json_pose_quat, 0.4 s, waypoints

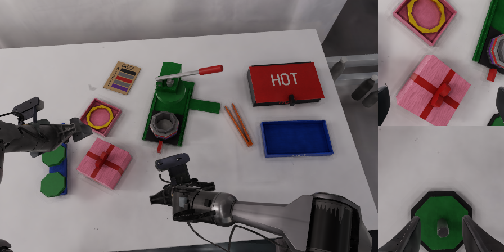R 183 9 69, 35 4 -94, 16 -99 1, 37. L 308 276 179, 37 -32 -87, 10 -92 38, 99. Camera -3 0 860, 42 -3 -91, -7 -100 0
{"right": {"position": [0.183, 0.009, 0.069], "rotation": [0.007, -0.981, -0.078, -0.178], "gripper": 0.037}, "left": {"position": [0.308, 0.276, 0.179], "rotation": [0.182, 0.964, 0.085, 0.175], "gripper": 0.099}}

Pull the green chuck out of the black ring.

{"right": {"position": [0.175, 0.007, 0.069], "rotation": [0.016, -0.979, -0.081, -0.187], "gripper": 0.036}, "left": {"position": [0.307, 0.266, 0.191], "rotation": [0.205, 0.959, 0.085, 0.175], "gripper": 0.100}}
